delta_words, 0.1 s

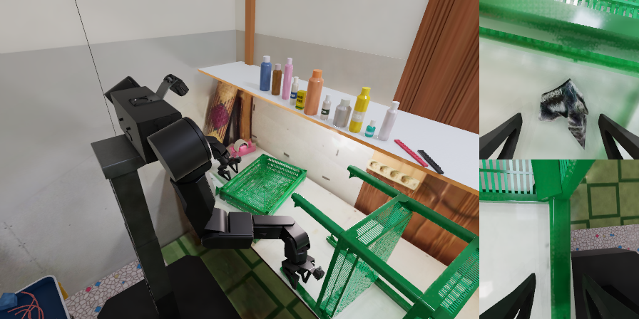R 213 866 487, 10 92 -38, -84 -13 -53, 49. L -37 876 1119, 45 87 -21, -42 0 -91, 83. Camera 900, 0 56 83, 100 0 0

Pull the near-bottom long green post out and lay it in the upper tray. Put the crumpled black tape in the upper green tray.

R down 9 near 7 tipnear 1 close 1 L right 8 down 4 near 9 tipaway 0 open 1
